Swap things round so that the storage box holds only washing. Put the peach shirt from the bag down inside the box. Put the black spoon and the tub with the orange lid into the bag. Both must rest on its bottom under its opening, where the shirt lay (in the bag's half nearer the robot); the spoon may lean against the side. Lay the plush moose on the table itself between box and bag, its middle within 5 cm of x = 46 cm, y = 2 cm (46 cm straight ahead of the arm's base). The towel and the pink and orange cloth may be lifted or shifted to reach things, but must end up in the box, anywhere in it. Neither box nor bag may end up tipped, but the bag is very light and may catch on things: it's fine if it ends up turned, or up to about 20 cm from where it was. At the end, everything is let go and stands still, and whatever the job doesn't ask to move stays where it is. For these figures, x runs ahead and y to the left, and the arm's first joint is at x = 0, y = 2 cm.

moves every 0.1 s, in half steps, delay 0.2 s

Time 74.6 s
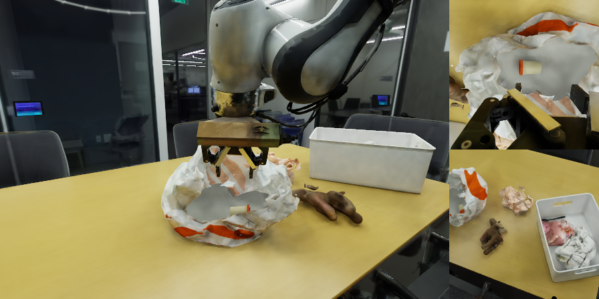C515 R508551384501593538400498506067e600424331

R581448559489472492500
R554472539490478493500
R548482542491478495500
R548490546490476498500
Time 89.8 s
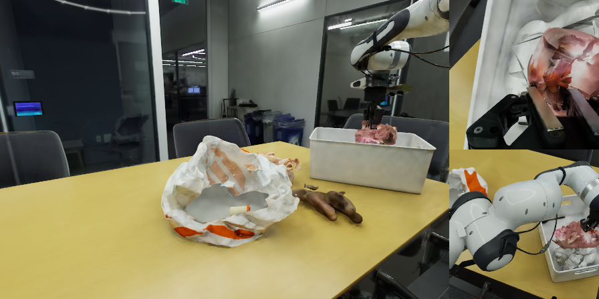C515 R646549491497599488483488402029e636459381

R516480482
R514480482
R512482483
R512482483
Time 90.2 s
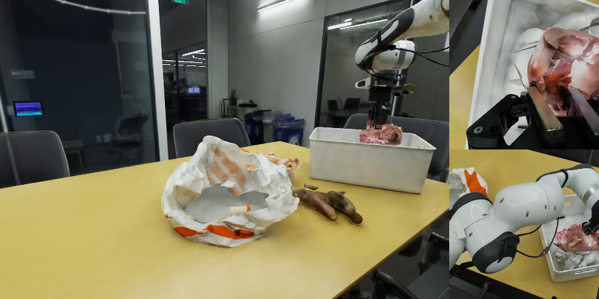C515 R650549490496599488482487402029e637458381

R507482488
R504484489
R499484494
R497484495
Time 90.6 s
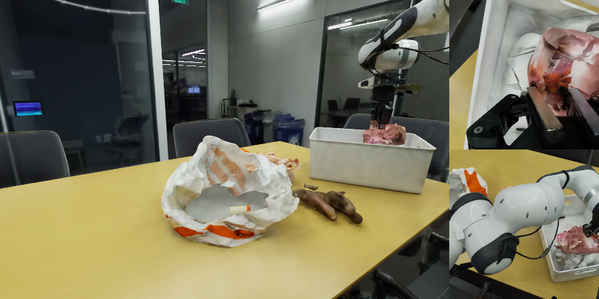C515 R652548488496599487483487402029e638457380

R497484495
R497484495
R498484496
R498488496
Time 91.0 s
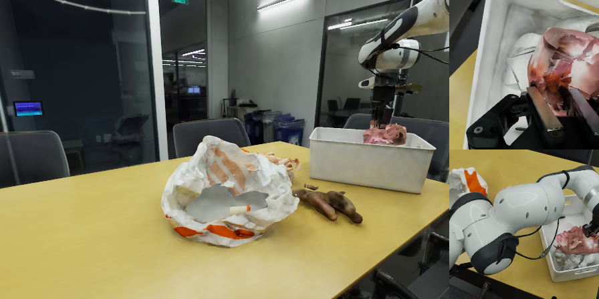C515 R652548488495599487483487402029e638456380

R499494498
hold
R500504500
R501504502
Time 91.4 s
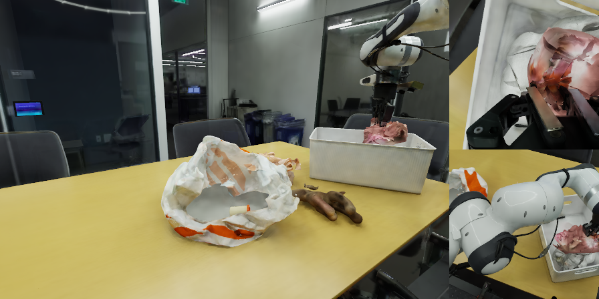C515 R652546488495599488483487402029e638455379

R499504503
R500502504
R500502504
R500502504
R500502504
R500502504
R500502504
R500502504
R500502504
R500502504
R500502504
R500502504
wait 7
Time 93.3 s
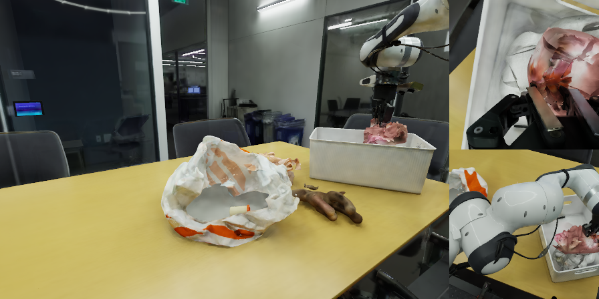C515 R651546487495599488484487402029e638455379

hold
hold
hold
hold
hold
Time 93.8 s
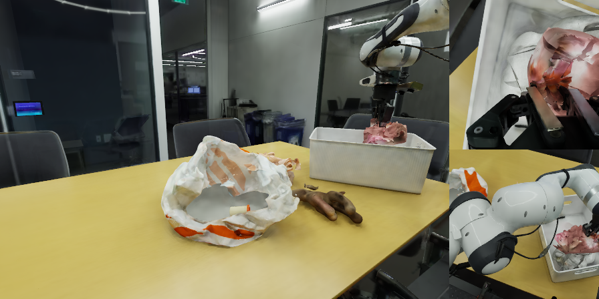C515 R652546488495599488484487402028e638455379

R503520496499504498490
R505538496
R505538497
R505544496502506499490
R505544496504506498490
R503540492504506498490
R501528488502506499490
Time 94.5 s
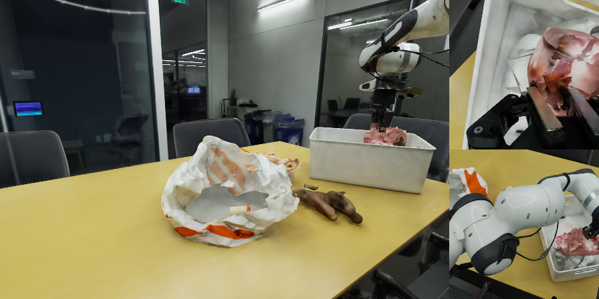C515 R653552488495599488483487402028e638457380

R500524487502506499490
R499520489502506499490
R499524487502506499490
R499526485501506497490
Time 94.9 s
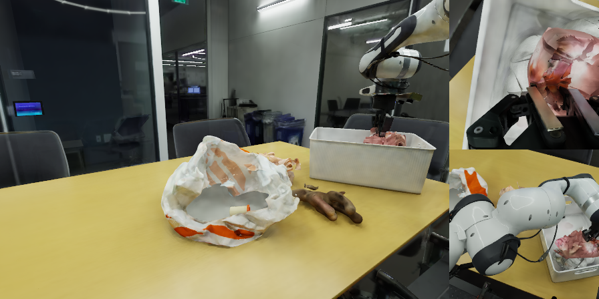C515 R653556489495599490482489402028e639458381

R499530483499506498490
R500534480499506498490
R500532480
R500528480499506498527
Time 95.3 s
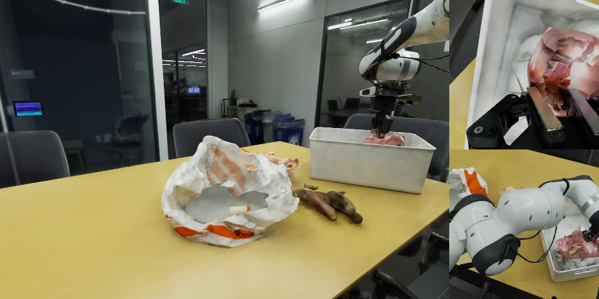C515 R654557490496600491482490402028e639458381

R498524481497504499527
R498522481497504499527
R498520481497504499520
R499518483497504499511
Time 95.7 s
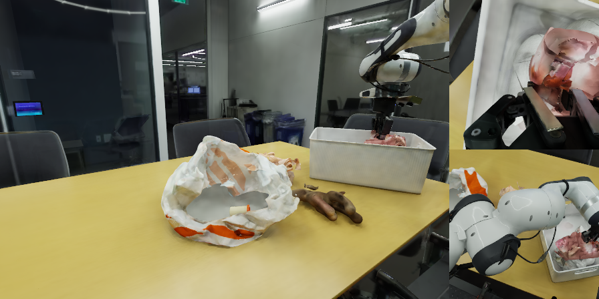C515 R654559489496600491481491402040e639458381

R499514485
R499508487
R499506489
R499506489
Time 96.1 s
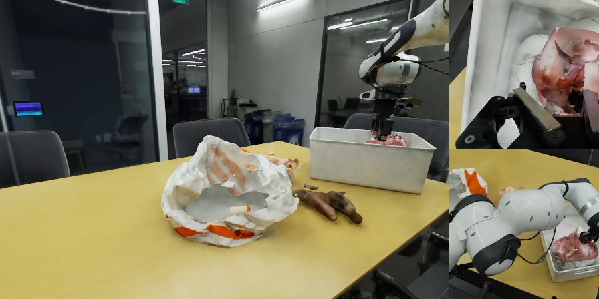C515 R654560489496599491480490403056e639458381

R499504489
R500504491
R500502491
R500502491
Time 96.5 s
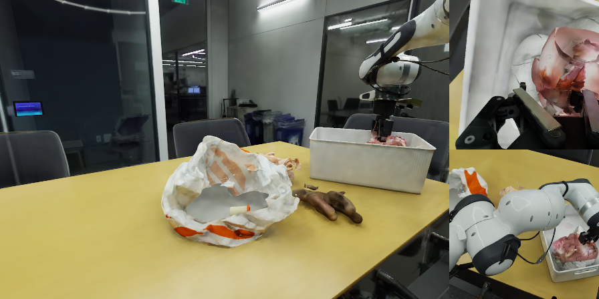C515 R653561488496599490480490403056e639458380

R500502491
R500502491
R500502491
R500502491
R501500493
R501500493
R501500493
R501500493
R496456491
R491412491
R476400487496512500500
R461400483490524502500
R448420483486536504500
R440442486484542508500
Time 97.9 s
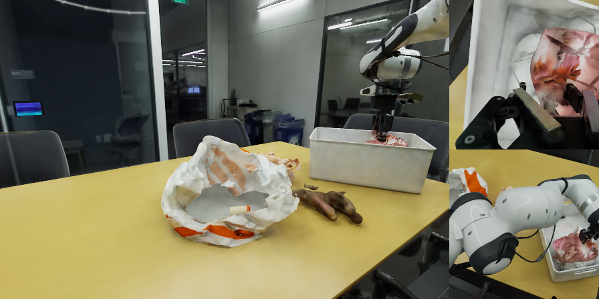C515 R652554487496599490476489403055e638456379

R435460488482546508500
R434470491480548509500
R434476496480550509500
R434480500482550508500
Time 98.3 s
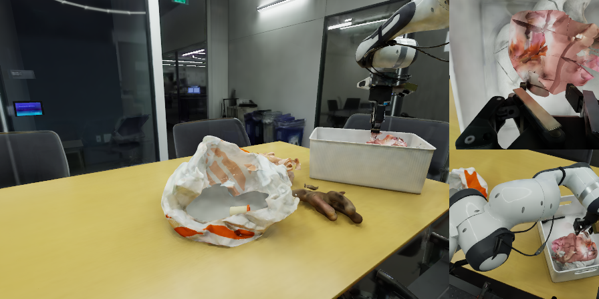C515 R644547484491598484457481412055e636454378

R435486504482550508500
R435488504482548508500
R435490506482548508500
R435492508482548508500
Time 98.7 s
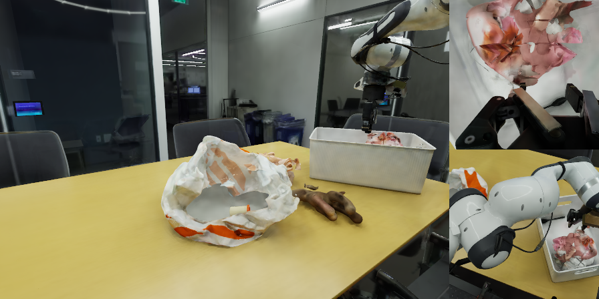C515 R634547482482596478437472428055e635455380

R436494510480550509492
R436498510480550509492
R437500512480548509486
R438504514482548508493
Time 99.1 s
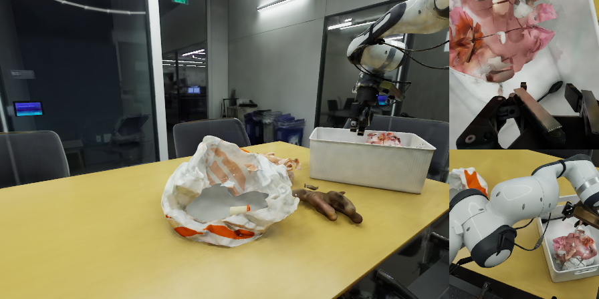C515 R625548481473593475422464449050e633458381

R438506514482548508487
R437510516482548508493
R440512519484546508486
R448512520486542507493
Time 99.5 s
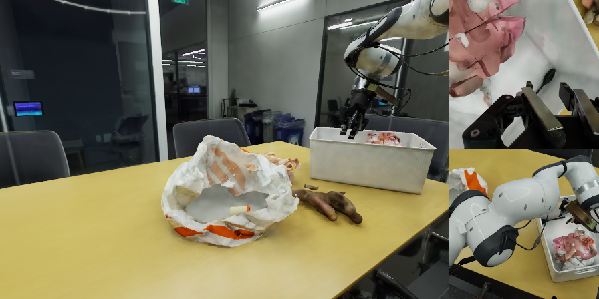C515 R616551481463589474414457474036e633460383

R456508519488534508494
R470500516494524505500
R475498514495520504492
R477494513495518504492
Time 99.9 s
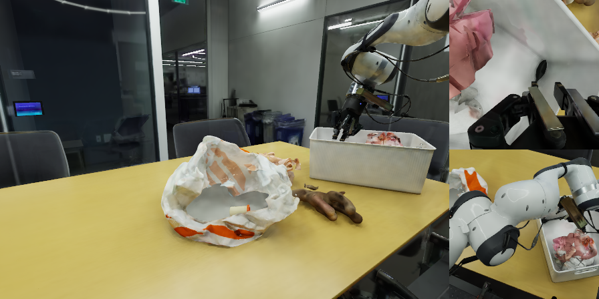C515 R609555482456586476412454495025e632462384

R476494509495516504494
R474496510495516504500
R474498510495516504500
R474498510495516504500
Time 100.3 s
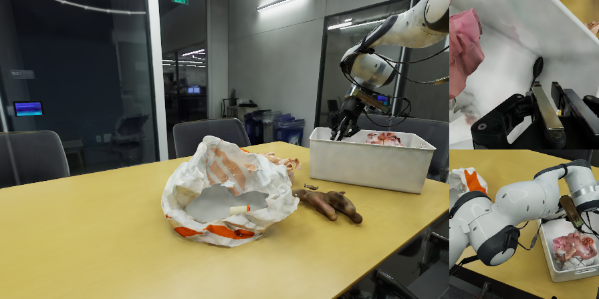C515 R607556483453585477412453504017e632463384

R477496508498512505500
R484492508500508504500
R488488508
R490484507
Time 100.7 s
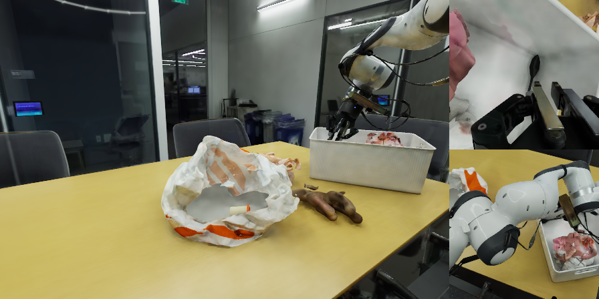C515 R604558484451584478413452512017e631463384

R492484506
R492484506
R494484505
R495486504
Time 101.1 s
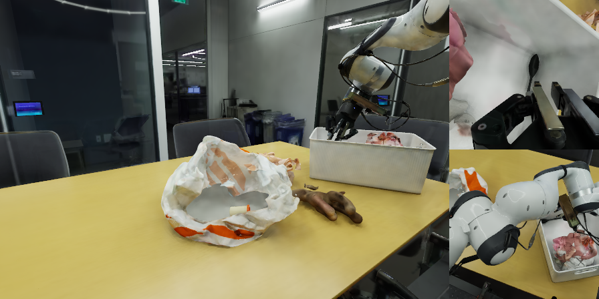C515 R604558484450584479413452513017e631463384

R497486504
R497490504
R498494501
hold
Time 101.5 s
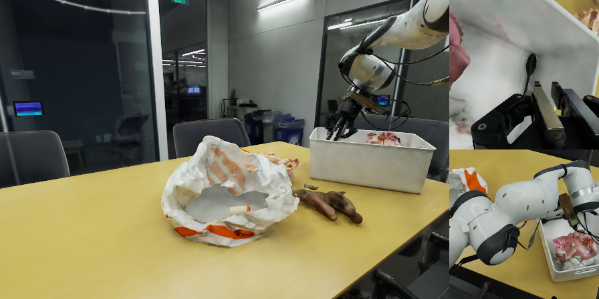C515 R603556484449584480414451513017e631463384

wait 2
R491526485
R479550470
R472572458
R466586450
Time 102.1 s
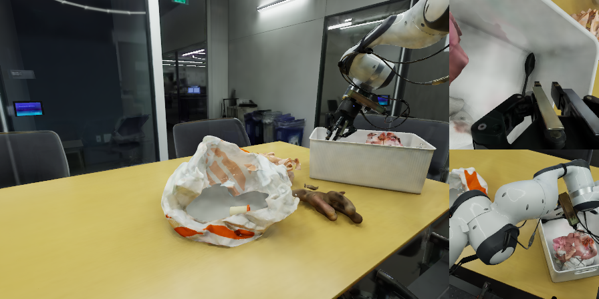C515 R602557484449584480414451513017e631463384

R466588445
R471578447
R479568455
R484558466
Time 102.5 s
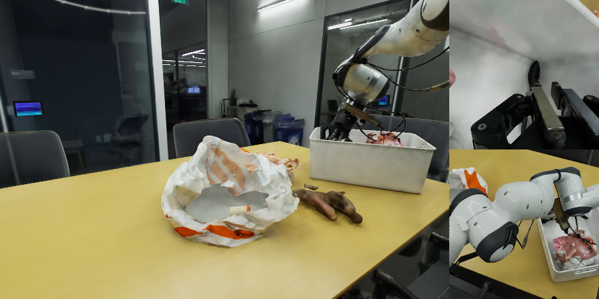C515 R597569479449583479414451515017e629463384

R489550472
R492544482
R494540487
R494538492
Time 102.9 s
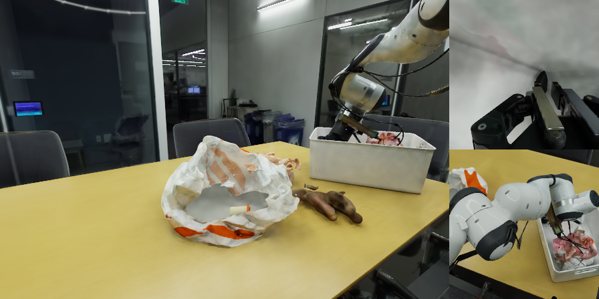C515 R594577475449583478414452515017e628463384

R496536495
R496530497
R497528499
R497528499
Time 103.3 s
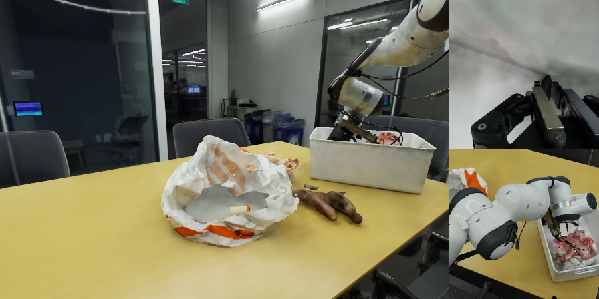C515 R593581473450584478414452515017e627463384

R497530499
R497532499
R497528499
R498522501
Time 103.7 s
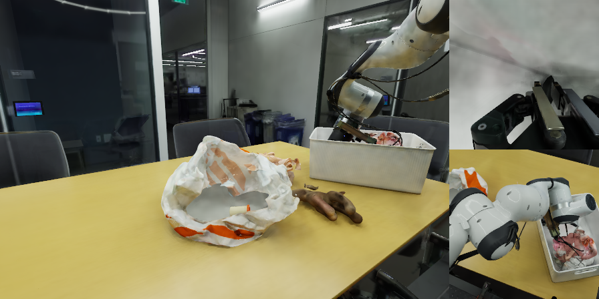C515 R592583473450584478414452515017e627464385

R498516501
R499514503
R501512502
R501512502
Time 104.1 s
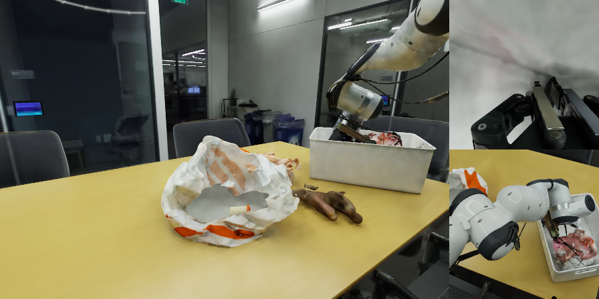C515 R592584473450584478414452516017e627465385

R500512500
R500510500
R501508497
R501508497
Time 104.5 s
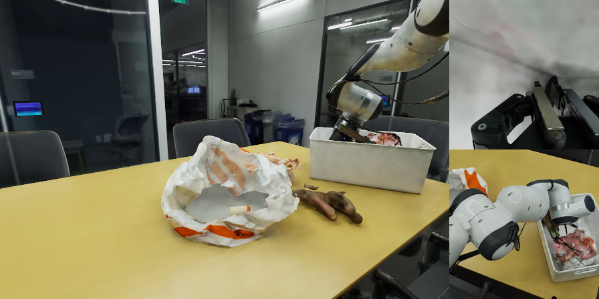C515 R592585473449584479414451513017e627465385

R501508497
R497506499
R492502502
R486502502
R482502504
R484502503497502499483
R488502503497502499483
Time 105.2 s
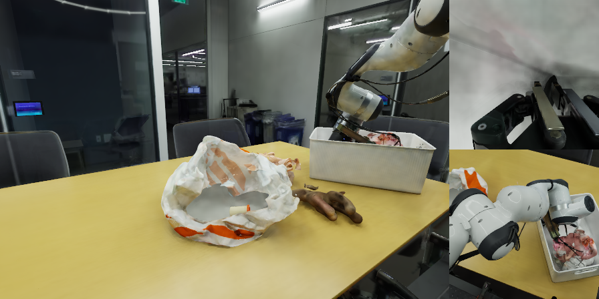C515 R591585474449584480414451512017e627465385

R493502503497502499486
R495498503497502499495
R495498503
R495498503
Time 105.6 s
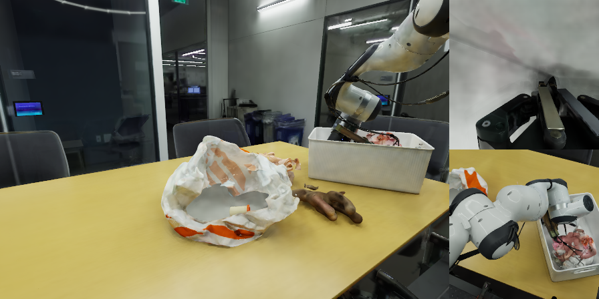C515 R590586474449584480414451512005e626465385

R495498503
R495498503
R495498503
R495498503
R495498503
R495498503
R495498503
R495498503
R495498503
R495498503
R495498503
R495498503
R495498503
R504476503
R512454503
R519430502
R522408501
R524374495
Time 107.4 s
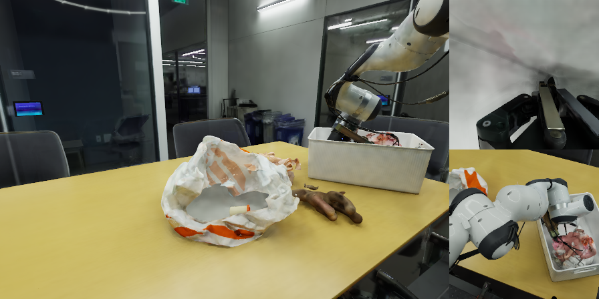C515 R591584474449584480414451512002e627465385

R526348490495502498500
R526328485493502499500
R526318481492504497499
R518320467491504495500
